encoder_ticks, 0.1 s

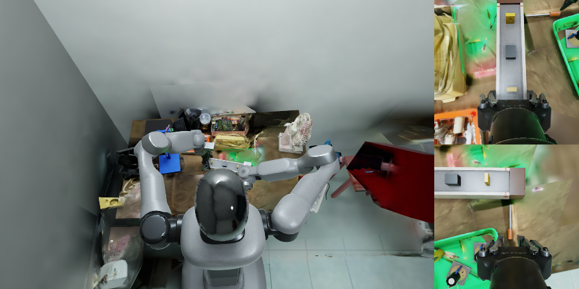R joints 8 50 -90 114 147 9 61, 321 -144 50, 11 -2 -99, -25 -97 0, 30. L joints 161 77 -71 -63 -55 9 39, 504 34 25, -6 -25 -97, -97 26 0, 65. Camera -193 9 1502, 49 -1 -87, -6 -100 -2
2137,2613,1025,3340,3725,2152,2742,30,3885,2925,1245,1331,1419,2154,2491,65

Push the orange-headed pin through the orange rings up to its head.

2135,2611,1027,3340,3725,2156,2744,30,3886,2926,1244,1332,1418,2151,2494,24
